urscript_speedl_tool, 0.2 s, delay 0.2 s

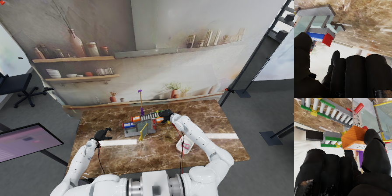R 110 972 606, -59 80 -7, 14 1 -99, 38, tips 1 -115 211, 11 -169 196, -24 -127 100, -12 -129 91, 9 -120 82. L -354 1092 525, 79 58 20, -25 0 97, 55, tips -41 110 206, -25 174 201, -28 125 101, -16 122 93, 2 118 86. Camera 1237, -2 75 66, 100 2 0

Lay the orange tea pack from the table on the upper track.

speedl(in_tool([0.013, -0.113, 0.016, -0.03, 0.07, -0.02]), a=5) # right
rq_move(255) # right
set_thumb([0.000, 0.000, 0.000]) # right
set_index([0.000, 0.000, 0.000]) # right
set_middle([0.000, 0.000, 0.000]) # right
set_ring([0.000, 0.000, 0.000]) # right
set_little([0.000, 0.000, 0.000]) # right
speedl(in_tool([0.000, 0.000, 0.000, 0.00, 0.00, 0.00]), a=5) # left
rq_move(111) # left
set_thumb([0.000, 0.000, 0.000]) # left
set_index([0.000, 0.000, 0.000]) # left
set_middle([0.000, 0.000, 0.000]) # left
set_ring([0.000, 0.000, 0.000]) # left
set_little([0.000, 0.000, 0.000]) # left
